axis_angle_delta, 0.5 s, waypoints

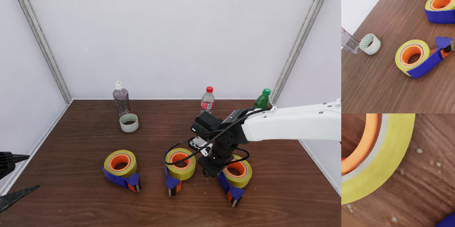R 257 -125 43, 12 11 -99, 64 -77 0, 33. L 130 313 235, 70 -52 -49, -72 -52 -47, 70. Camera -80 6 575, 77 0 -63, 0 -100 0

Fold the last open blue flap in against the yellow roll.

right position: -0.1 -0.6 2.5; rotation: -0.05 -0.38 0.92 0.8; gripper: 3.4
left gripper: 7.0
